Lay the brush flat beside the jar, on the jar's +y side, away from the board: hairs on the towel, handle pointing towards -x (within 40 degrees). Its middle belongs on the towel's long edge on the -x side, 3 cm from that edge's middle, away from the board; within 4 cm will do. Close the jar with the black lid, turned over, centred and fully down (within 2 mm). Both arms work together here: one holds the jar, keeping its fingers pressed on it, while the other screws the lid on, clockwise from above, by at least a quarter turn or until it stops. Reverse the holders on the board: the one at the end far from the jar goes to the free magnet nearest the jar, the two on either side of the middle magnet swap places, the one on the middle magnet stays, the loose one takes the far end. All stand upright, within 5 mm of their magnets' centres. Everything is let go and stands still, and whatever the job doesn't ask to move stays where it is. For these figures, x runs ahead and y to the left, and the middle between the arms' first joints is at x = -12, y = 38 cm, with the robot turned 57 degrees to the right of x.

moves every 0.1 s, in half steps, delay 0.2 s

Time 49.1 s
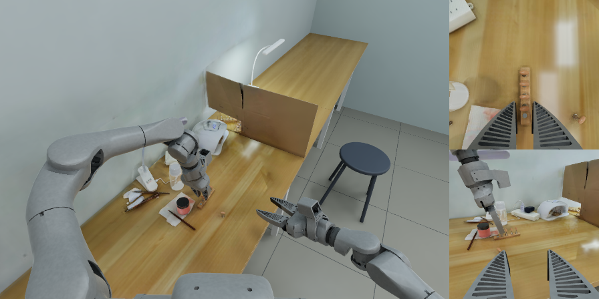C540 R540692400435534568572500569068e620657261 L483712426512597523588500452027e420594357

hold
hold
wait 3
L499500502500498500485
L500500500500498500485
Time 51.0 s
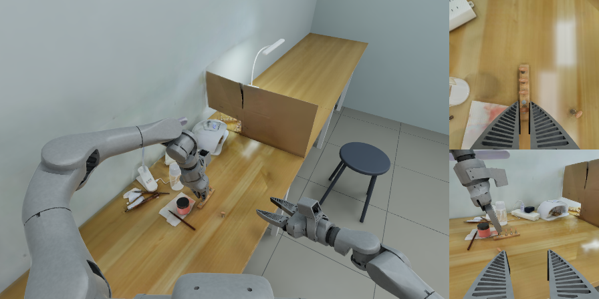C540 R540692400435534568572500569068e620657261 L482711422512597523588500452016e418593356

L499510502
L499506502
hold
hold
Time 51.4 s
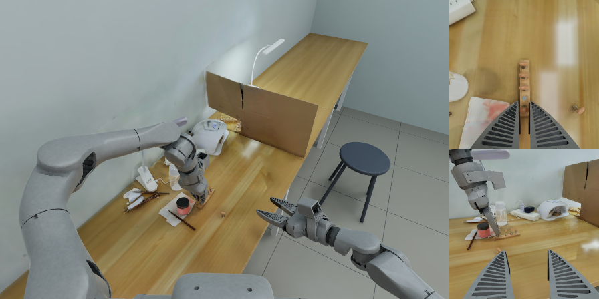C540 R540692400435534568572500569068e620657261 L481713422512597523588500453016e416594356

hold
L497500501
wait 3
L498500499500500500514
L498500499500500500513
L500500500500500500509
hold
hold
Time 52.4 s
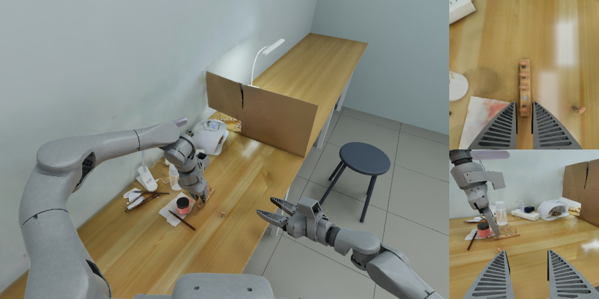C540 R540692400435534568572500569068e620657261 L481713422512597523588500453027e416594356

hold
L499476502
L501454503
L516458530
L533476560
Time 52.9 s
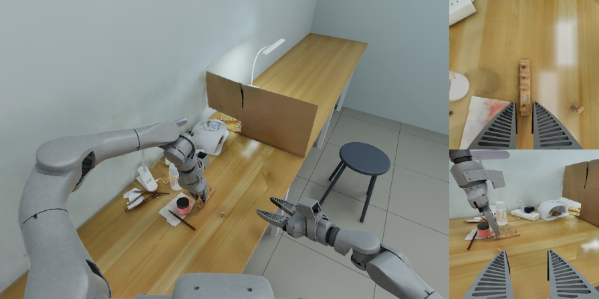C540 R540692400435534568572500569068e620657261 L481709422512597523588500453027e418593356

L539494561
L537508550
L524526525
L514538504
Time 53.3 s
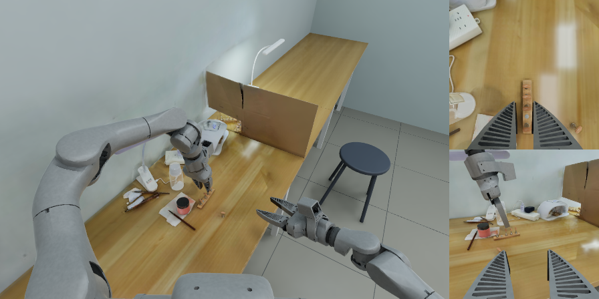C540 R540692400435534568572500569068e620657261 L486707434512596524589500454027e427593359

L507534497
L506524499
L503512499
L501506498
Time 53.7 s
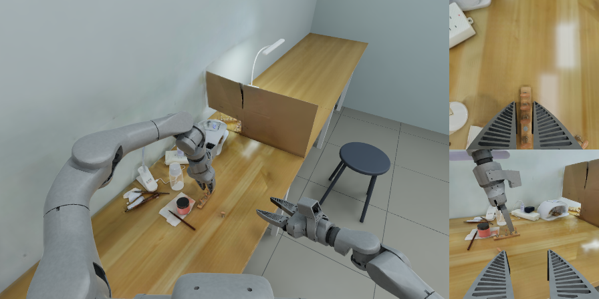C540 R540692400435534568572500569068e620657261 L488713435512596523588500453027e431596361

hold
hold
L503502499500498500484
L503502499500498500484
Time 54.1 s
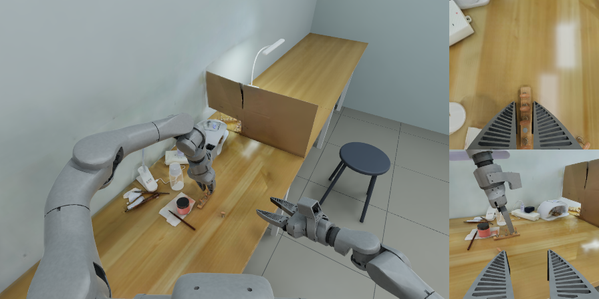C540 R540692400435534568572500569068e620657261 L488713435512596523588500453027e431596361

L502500497500500500493
L502500497
hold
hold
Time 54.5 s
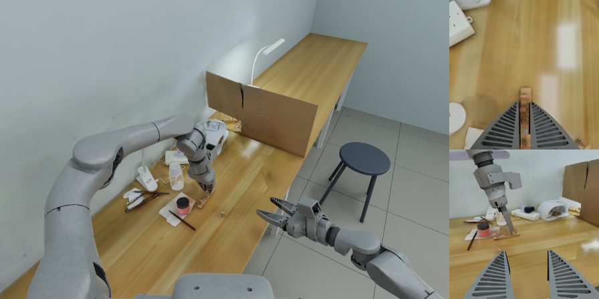C540 R540692400435534568572500569068e620657261 L488713435512596524589501453016e431596361

L499500497498500499506
hold
L499480497
L498460499
L494444494
L490438486
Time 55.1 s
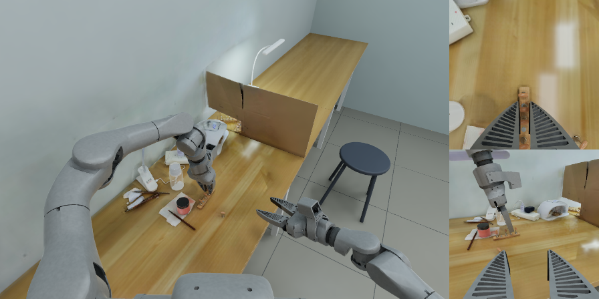C540 R540692400435534568572500569068e620657261 L488711434512597522588500453016e430595360

L481462466
L473486454
L477514466
L485530486
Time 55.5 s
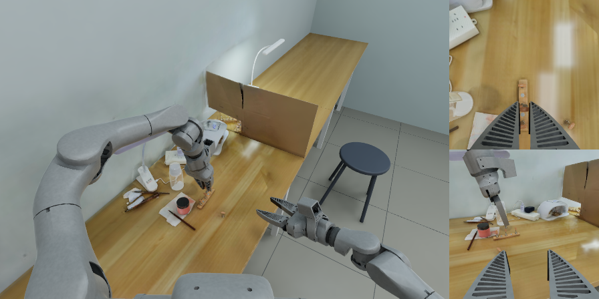C540 R540692400435534568572500569068e620657261 L485704427512597522588500453016e425591358

L492536497
L497538498
L500528500
L500520500
